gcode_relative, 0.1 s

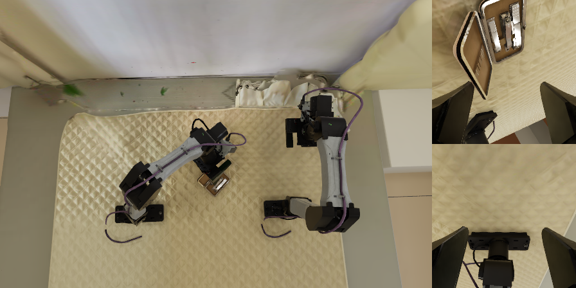R 242 -329 187, 16 0 -99, 0 -100 0, 86. L 143 12 83, -42 -27 -87, -66 -56 50, 77. Camera 70 -11 1111, 19 -1 -98, -3 -100 0

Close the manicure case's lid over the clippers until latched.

T1 G91 G1 X0.0 Y0.0 Z0.0 A0.0 B0.0 C0.0 S87.0
T2 G91 G1 X-5.3 Y-4.1 Z-3.1 A0.0 B0.0 C0.0 S85.7
